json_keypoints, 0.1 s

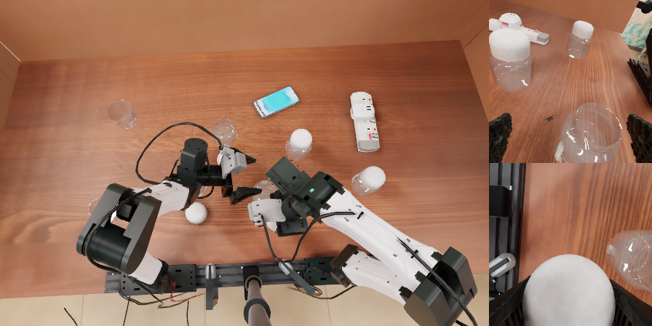R 131 -78 122, -8 29 -95, 99 12 -5, 60. L 255 -24 111, 2 -96 -28, -98 -8 20, 90. Camera 4 4 930, 33 0 -94, -5 -100 -1
{"right": {"points": [141.3, -112.5, 236.0, 91.5, -82.6, 123.6, 171.3, -73.2, 119.5]}, "left": {"points": [252.6, 91.6, 144.8, 201.3, -28.0, 122.2, 309.2, -19.2, 100.3]}}

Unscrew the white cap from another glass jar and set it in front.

{"right": {"points": [110.6, -108.0, 198.2, 89.3, -66.3, 82.6, 153.9, -86.7, 83.2]}, "left": {"points": [308.4, 58.2, 171.3, 246.5, -54.8, 141.5, 356.6, -57.0, 127.9]}}
